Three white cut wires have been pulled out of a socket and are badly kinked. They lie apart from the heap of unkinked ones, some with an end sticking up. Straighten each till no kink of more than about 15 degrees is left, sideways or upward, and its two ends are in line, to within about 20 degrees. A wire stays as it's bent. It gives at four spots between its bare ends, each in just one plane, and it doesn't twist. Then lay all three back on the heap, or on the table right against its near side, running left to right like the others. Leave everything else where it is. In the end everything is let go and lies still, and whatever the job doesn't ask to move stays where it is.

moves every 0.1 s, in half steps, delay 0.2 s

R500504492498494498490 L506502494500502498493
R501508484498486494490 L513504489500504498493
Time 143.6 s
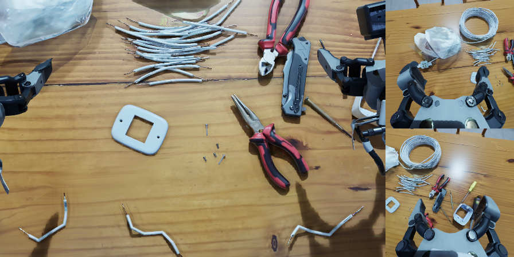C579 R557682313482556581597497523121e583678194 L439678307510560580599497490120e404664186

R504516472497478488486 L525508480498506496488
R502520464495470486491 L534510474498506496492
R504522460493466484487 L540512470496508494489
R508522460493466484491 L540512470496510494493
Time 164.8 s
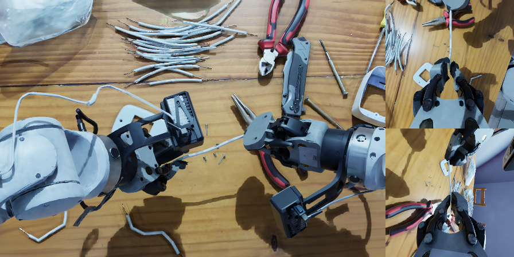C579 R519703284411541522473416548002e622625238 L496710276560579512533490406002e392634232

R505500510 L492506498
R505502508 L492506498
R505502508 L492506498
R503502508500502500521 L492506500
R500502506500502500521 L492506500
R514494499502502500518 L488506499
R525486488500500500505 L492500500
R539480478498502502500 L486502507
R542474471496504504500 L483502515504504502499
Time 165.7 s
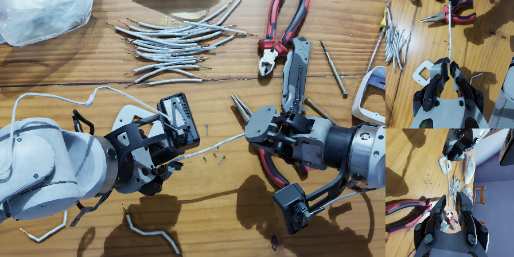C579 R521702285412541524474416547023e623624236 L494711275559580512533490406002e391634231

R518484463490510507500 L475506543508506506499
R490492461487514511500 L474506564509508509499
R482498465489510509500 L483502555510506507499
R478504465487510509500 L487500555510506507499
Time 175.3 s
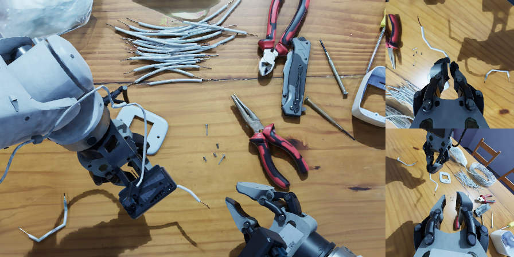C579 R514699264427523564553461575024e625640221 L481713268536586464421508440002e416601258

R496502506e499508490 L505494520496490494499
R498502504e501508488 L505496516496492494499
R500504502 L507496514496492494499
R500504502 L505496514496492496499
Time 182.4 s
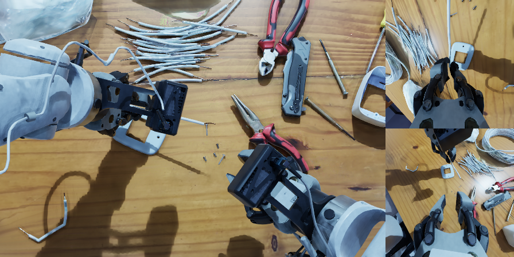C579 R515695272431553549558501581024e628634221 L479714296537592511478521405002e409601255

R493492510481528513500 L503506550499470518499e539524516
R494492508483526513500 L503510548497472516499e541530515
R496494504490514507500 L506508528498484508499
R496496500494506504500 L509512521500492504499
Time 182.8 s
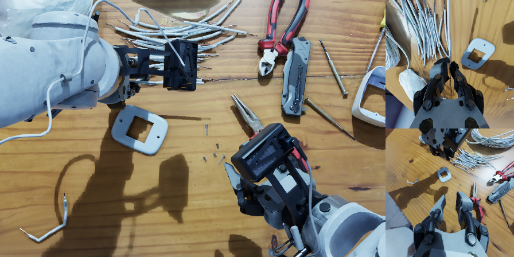C579 R514694275438555557575519564024e626638222 L477716308518597516500517401002e418604259

R498498502496506502500 L503520516500492504499
R498498502498506502500 L505522516498494504499
R496498500498504502500 L505518512498494504499
Re499510492 L506512506
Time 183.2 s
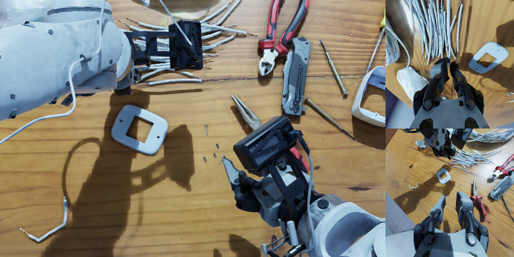C579 R514693275441556558578523558024e625639222 L477718313512598517507517402002e423608260

Re499508490 L506512502
L506512502
L506514502
L504514502
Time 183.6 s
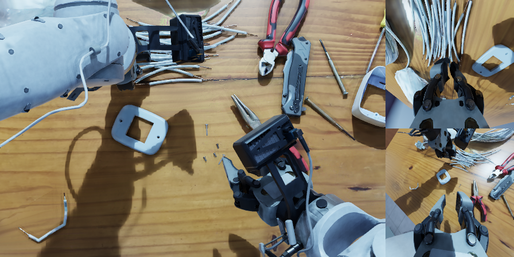C579 R514693275441556559579524556024e624641222 L477721315510598517509516402002e426610261

L504516502
L504512500
L504506496
L504502494
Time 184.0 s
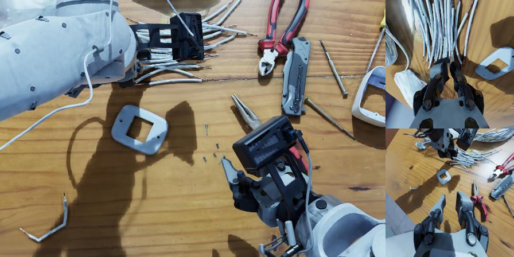C579 R514693275441556559579524556024e624641222 L477723317510598517509517402002e427612261

L504502494
L504502494
L504502496
L504502496
L502502496
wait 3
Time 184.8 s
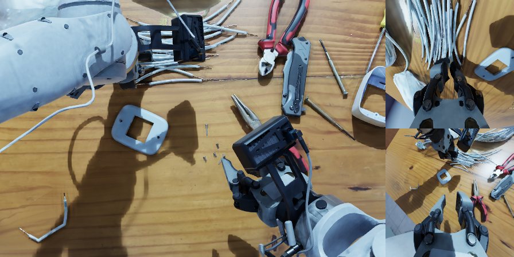C579 R514693275441556559579524556024e624641222 L478724316510598517508516402002e428612261

hold
L500500500500500500514
L500500500500500500513
R498500500498502502500 L496482494500504500521
R496500500 L493462486500510502513
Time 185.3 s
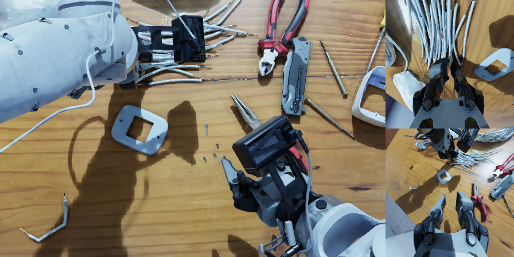C579 R514693275441556559579524556024e624641222 L478724316510598517508516402008e427612261

R496500498498504502500 L485442479500518502508
R494498498498506502500 L482436471500524504500
R494498498 L485454479500516502500
R492498498496504502500 L486472473500522502500
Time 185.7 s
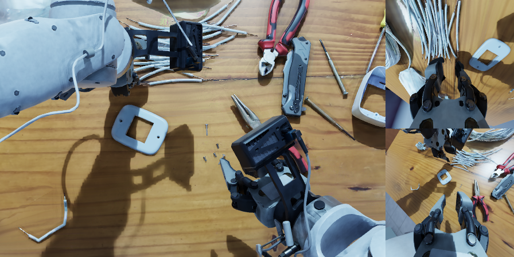C579 R513693275441556559579525555024e624642222 L477718313511598515501515401025e424607260

R492500498496506502500 L478482461500532506500
R488498495496506504500 L473488452500536506500
R490500493496506504500 L475494452498538506500e465490486
R490500495496506502500 L473498450498538506500e465494484
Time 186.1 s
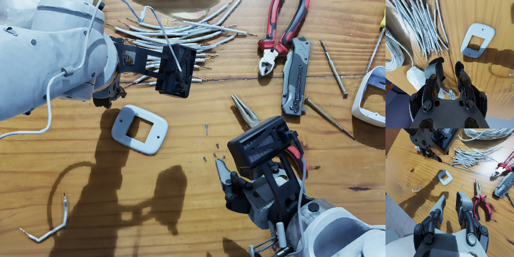C579 R511692274443556560581528551024e622644222 L473711305511599513480515403025e418599258

R490500495496506502500 L479498451498538504500
R488498495496506504500e489522491 L477498448498538506500
R490498495496506504500e489524489 L473498450498538506500
R490500495494506502500 L475498450498538506500
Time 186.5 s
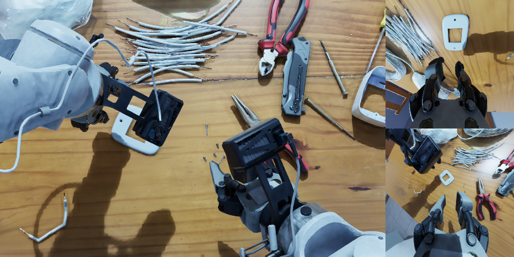C579 R510692274444557561583530548024e620646223 L468711297510599510456513411025e412597256

R490500495494506502500 L473498452498538506500
R488498495496506504500 L475498452498538506500
R490498495496506504500 L473498452498538506500
R490498495496506502500 L473498450498538506500
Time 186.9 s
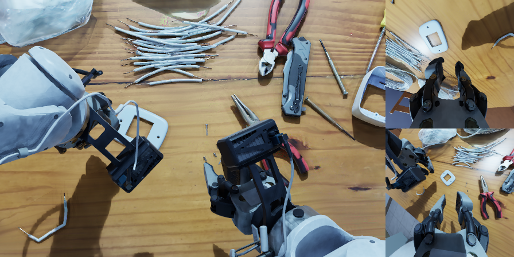C579 R507692273446558561584533543024e617651222 L463711286508600505429510430025e408593253

R490498495496506502500e485524489 L473498450500538506500
R488500493496506502500e483526485 L473500450500538506500
R490502493496506504500 L475500450498538506500
R490500495496506504500 L475506454498538506500e512474501
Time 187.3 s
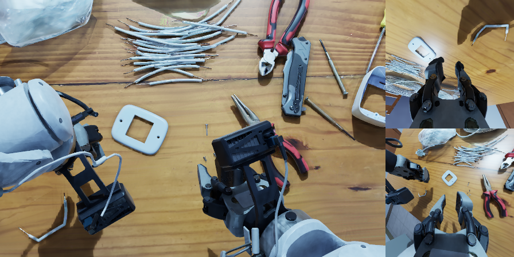C579 R506691272447558562585535540024e615654221 L458711277506600503414506449025e406590251

R492500498496506502500 L478510461498534506500e518478505
R494500498 L484508475500522506500
R496502498498502500500 L489510481500518504500
R498502500498504500500 L491512483500518502500
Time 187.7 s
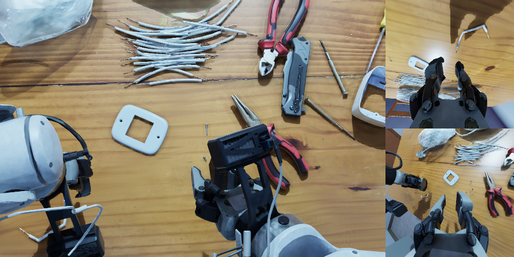C579 R503691271449559562586538535024e612658219 L453712268502600500403502475025e407586251

R496502500 L491512481500516502500
R498504498496504502500 L493510486500514502500
L495510488498512502500
R500502500 L495510490498510502500
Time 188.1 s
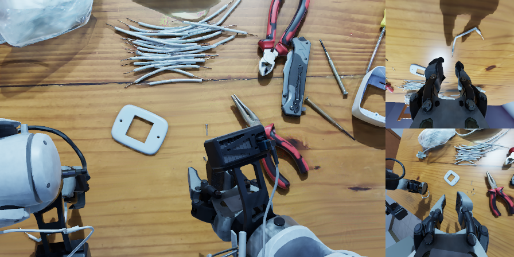C579 R502691271449559563586538534024e610661216 L451714264500600501401500487025e409586252

R498502500 L493508492500510502500
R498502498498502500500e489514479 L493508492500510502500
Re488516475 L497506490500508502500
L498504494
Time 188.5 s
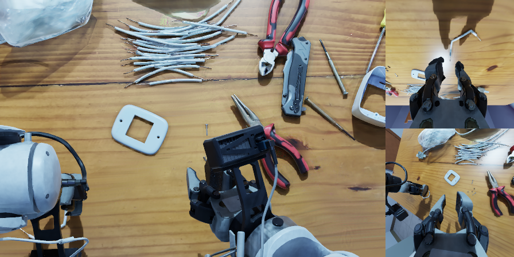C579 R502691271450560563586539533024e609663215 L450716263499600500400499495025e410586253

hold
hold
hold
hold
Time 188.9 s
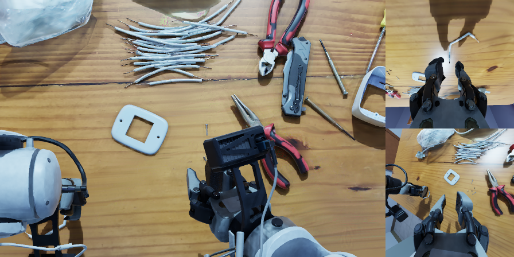C579 R502691270450560562586539532024e608664212 L450717261499600500400499497025e411586253

L500512502
L500522500502502500500
L500530500
Re490512475 L500532498502502500500
Re488516469 L500530500
L500526500
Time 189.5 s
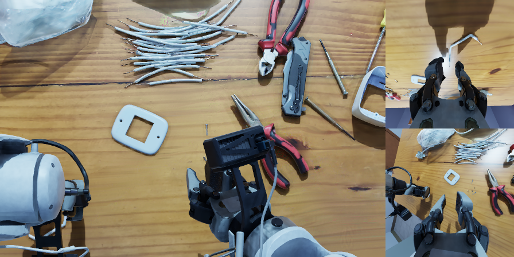C579 R502691270450560562586539532024e607664212 L450720261499600501400499498025e412589254

L500518502500502500494
L500514502500502500494
Re488512473 L500508502500500500477
Re488512473 L498504500500498500480
